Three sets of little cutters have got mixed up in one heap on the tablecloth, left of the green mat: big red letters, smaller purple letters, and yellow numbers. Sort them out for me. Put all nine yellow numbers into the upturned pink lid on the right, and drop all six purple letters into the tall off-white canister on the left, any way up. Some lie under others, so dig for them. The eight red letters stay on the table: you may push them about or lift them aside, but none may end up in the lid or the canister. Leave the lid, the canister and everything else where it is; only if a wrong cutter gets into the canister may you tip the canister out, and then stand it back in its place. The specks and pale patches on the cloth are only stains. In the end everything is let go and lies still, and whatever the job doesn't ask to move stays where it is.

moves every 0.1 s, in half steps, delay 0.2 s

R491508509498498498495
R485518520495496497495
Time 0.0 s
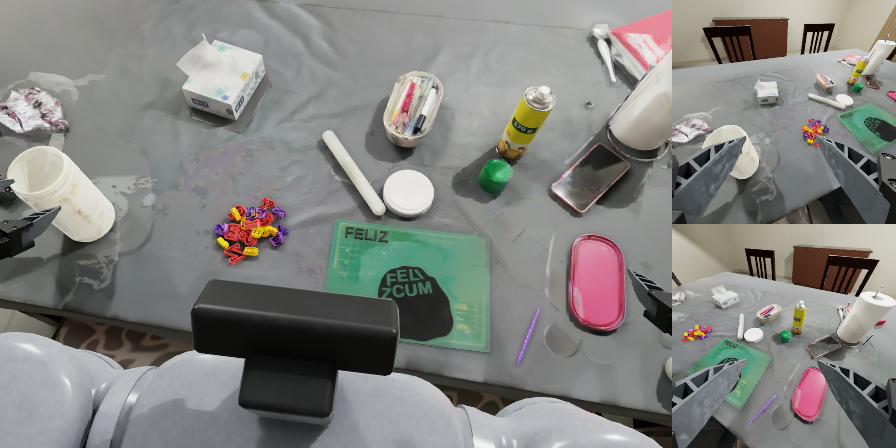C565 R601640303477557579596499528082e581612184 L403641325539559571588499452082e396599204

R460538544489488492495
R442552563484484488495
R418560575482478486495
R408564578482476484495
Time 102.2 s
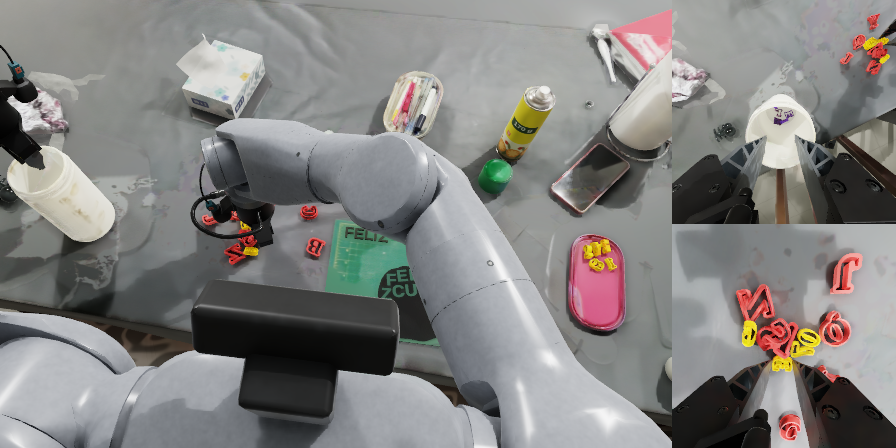C565 R466714346500600500466500594023e522607310 L380665352500600499578500438033e393562287

R528440498500518500500
R568450494500542500500e602470524
R602464489500564500500e640490518
R617474483497572505500
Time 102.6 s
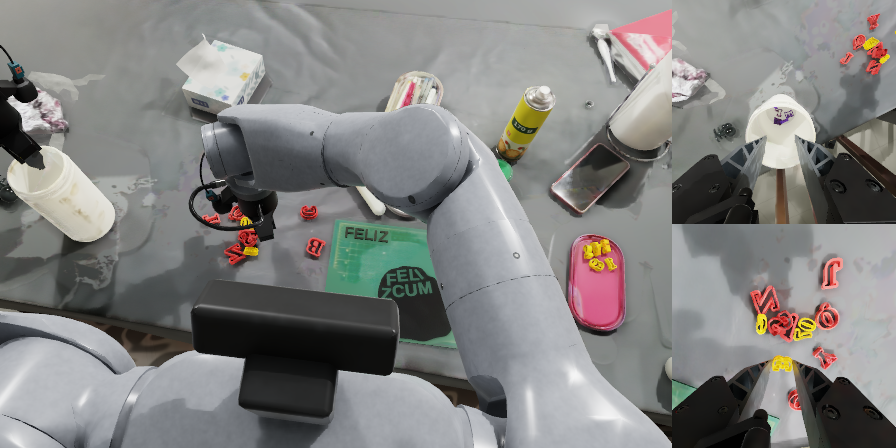C565 R472704345501600501482499598023e532601312 L380665352500600499578500438033e393562287

R616476481498570502500
R587482485498550502500e572448494
R568482496502536498500e548454493
R537488505502516498500
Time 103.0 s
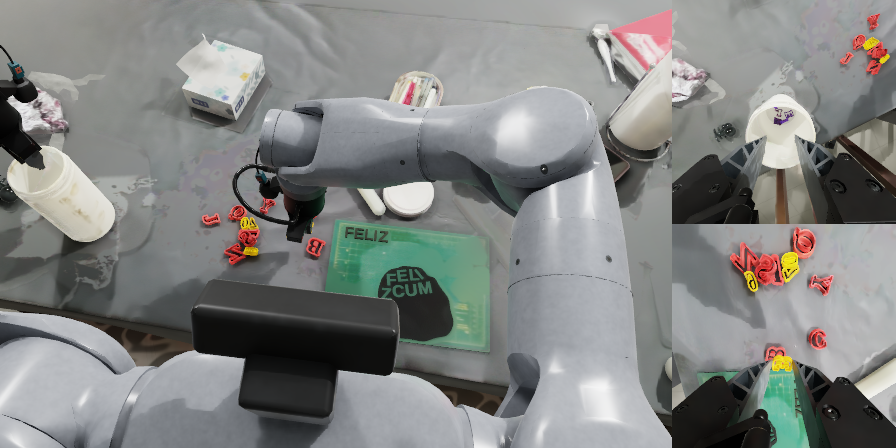C565 R492700341498600499528502596023e553598313 L380665352500600499578500438033e393562287

R510496499
R500500498
hold
hold
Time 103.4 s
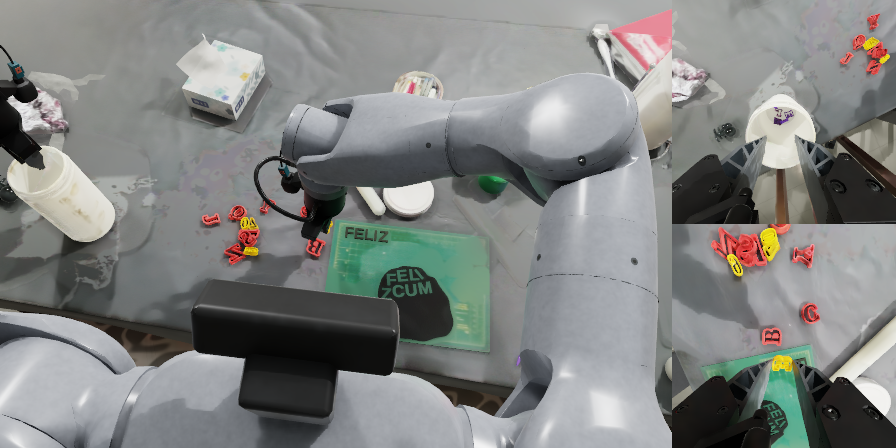C565 R497698341499600499535501594023e558594312 L380665352500600499578500438033e393562287

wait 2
R516500498500504500500 L514498496500502500512
R532500495500506500500 L527496492500502500512
R574500491500514500500e548468485 L561492485500506500506
R605500487500522500500e567458476 L586488478500510500500
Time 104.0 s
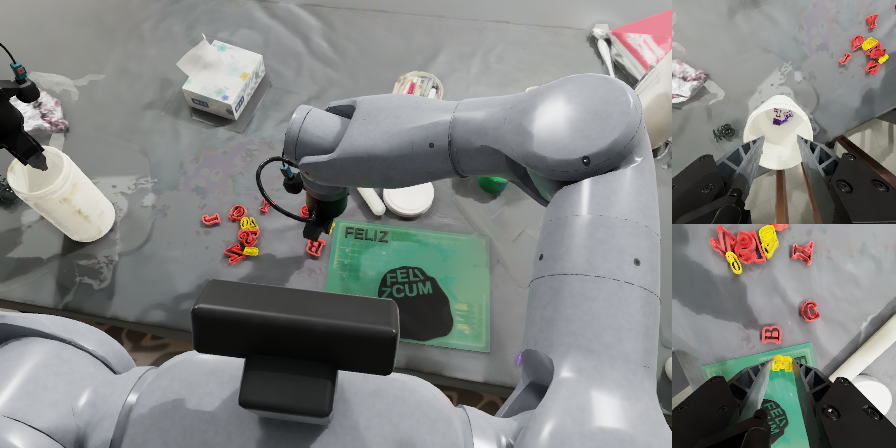C565 R500698341499600500537501593023e562592311 L383665352500600500578500437044e393561286

R636498488502526498500 L609496474500514498500
R641498486502530500500 L621506472500514498500
R645500481500532500500e587464447 L619534469500514498500
R643500481498530500500e575460443 L609558470500516500500
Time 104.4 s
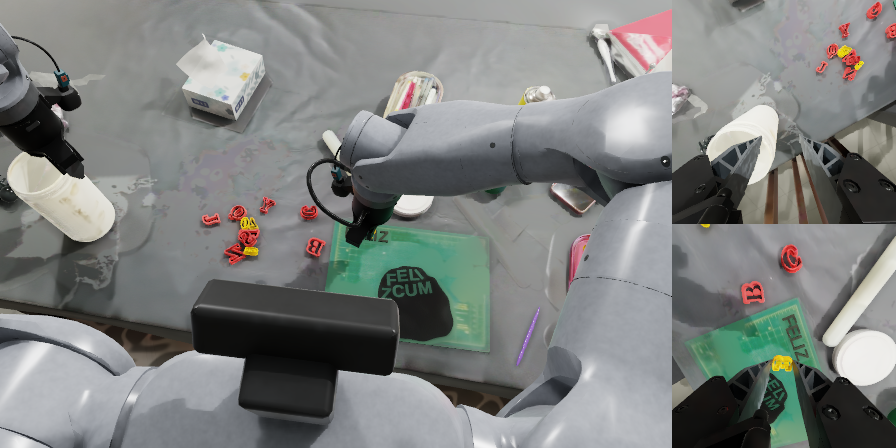C565 R524699338500600500552500585023e576586305 L403665347500600500573500432044e394559285

R643496485500530498500 L602580467498514498500e522516551
R641498484502530500500 L598586468498514498500e534516566
R641500480500530502500 L590588465496516503500
R641498482500532502500e555484431 L594588464496516501500
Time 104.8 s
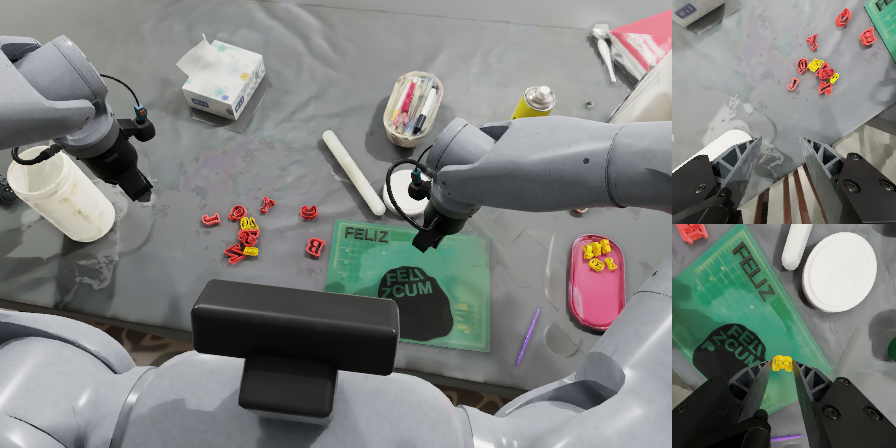C565 R552699334500600500568500573023e591581293 L424679343500600502567501425044e397562292

R641498486502532500500e545484435 L594590466496516499500
R643498485502530498500 L592590466496516499500
R641500484502530500500 L577588471496510501500
R641502484502532500500 L563584477496506501500
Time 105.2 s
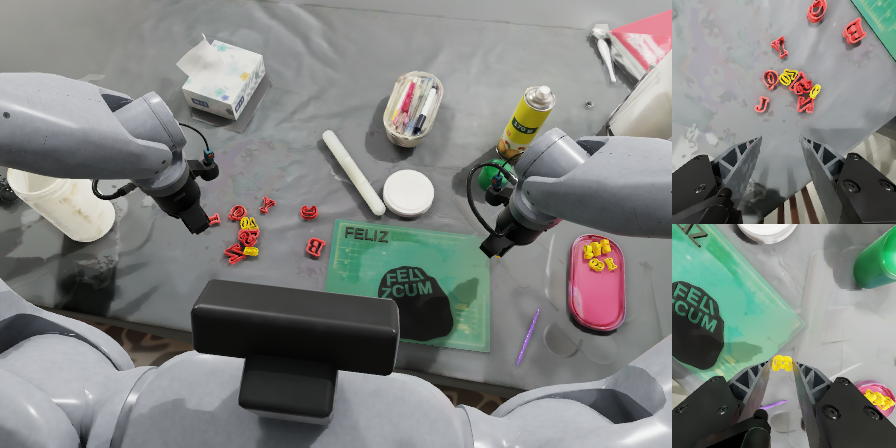C565 R581700330500600499582501557023e602580280 L444696338501600501558500419044e406570306

R639512484502532500500 L540560484
R639524484502530500500 L521540489
R629536481500528500500 L508518497
R616546479498526498500 L502506498
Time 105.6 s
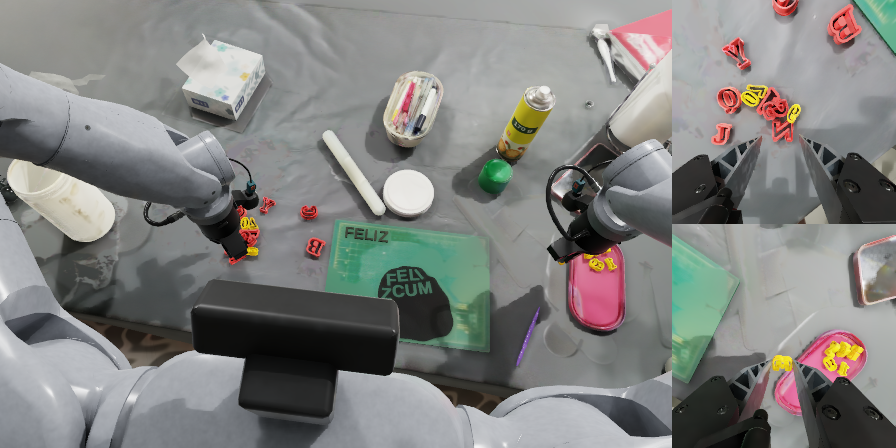C565 R609702327499600501592501539023e607583271 L453709335501600499556499417044e413579315

R580540482498518498500
R549528487498510498500
R518512495
R506504499
